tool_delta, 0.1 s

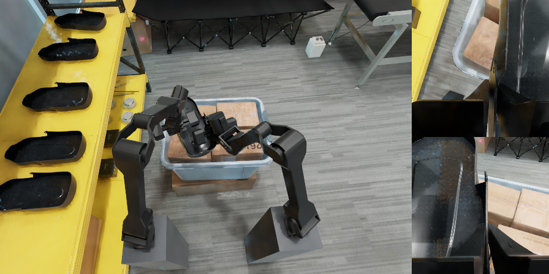R -7 837 555, -35 59 72, 91 5 40, 2. L -146 827 527, -9 97 23, 91 -1 41, 3. Camera 860, -2 86 52, 100 3 0

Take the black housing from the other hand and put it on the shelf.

R500500500500500500540 L500500500500500500497
